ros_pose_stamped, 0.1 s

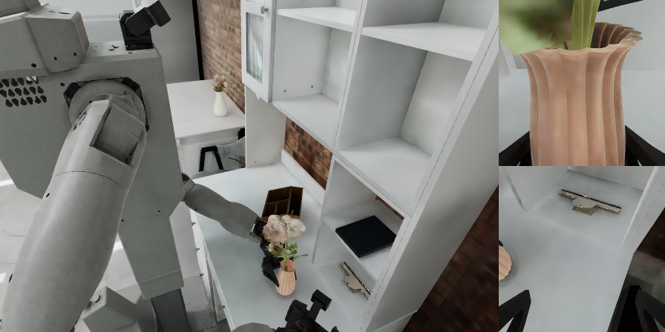R 406 -477 148, 75 36 -56, 43 -90 -1, 89. L 410 -290 63, 1 -99 -15, -100 -1 1, 67. Camera 76 -779 940, 31 77 -56, 93 -37 0
right_pose: {position: {x: 0.4059, y: -0.4771, z: 0.1475}, orientation: {x: -0.862, y: -0.194, z: -0.457, w: 0.106}}
right_gripper: {position: 0.0890}
left_pose: {position: {x: 0.4096, y: -0.2896, z: 0.0631}, orientation: {x: 0.543, y: -0.530, z: 0.460, w: 0.460}}
left_gripper: {position: 0.0667}

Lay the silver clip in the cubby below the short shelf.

right_pose: {position: {x: 0.4069, y: -0.4805, z: 0.1501}, orientation: {x: -0.860, y: -0.198, z: -0.458, w: 0.104}}
right_gripper: {position: 0.0900}
left_pose: {position: {x: 0.4189, y: -0.2888, z: 0.0580}, orientation: {x: 0.544, y: -0.527, z: 0.469, w: 0.453}}
left_gripper: {position: 0.0601}
